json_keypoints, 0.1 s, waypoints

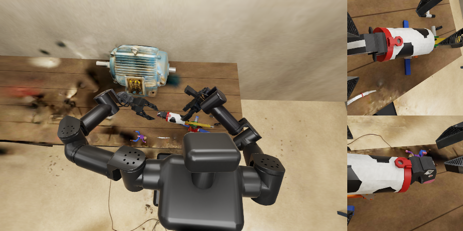R 344 54 204, -34 57 -74, 86 -14 -50, 91. L 335 237 218, -16 -69 -71, -95 29 -7, 54. Camera 50 92 1179, 29 2 -96, 8 -100 0
{"right": {"points": [384.4, -14.5, 293.1, 296.4, 62.3, 231.3, 391.0, 46.7, 176.1]}, "left": {"points": [354.0, 320.2, 303.1, 299.6, 248.4, 215.5, 370.4, 226.6, 220.9]}}

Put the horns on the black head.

{"right": {"points": [384.4, -13.8, 293.9, 295.9, 62.7, 232.3, 390.9, 47.3, 176.8]}, "left": {"points": [329.7, 319.6, 318.8, 282.6, 259.9, 222.2, 326.0, 230.4, 234.2]}}
